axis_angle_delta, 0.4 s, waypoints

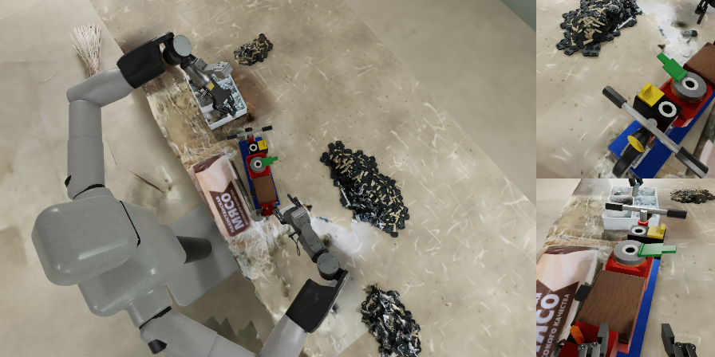R 464 -120 155, 6 91 -41, 100 -7 -2, 51. L 504 261 170, 26 -65 -72, -89 -45 8, 15. Camera 336 -203 1046, 15 20 -97, 83 -56 1

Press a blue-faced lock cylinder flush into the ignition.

right position: 0.0 0.0 0.0; rotation: 0.83 -0.56 -0.04 0.1; gripper: 5.2
left position: -0.7 -10.7 3.0; rotation: 0.27 -0.96 -0.02 2.1; gripper: 0.0
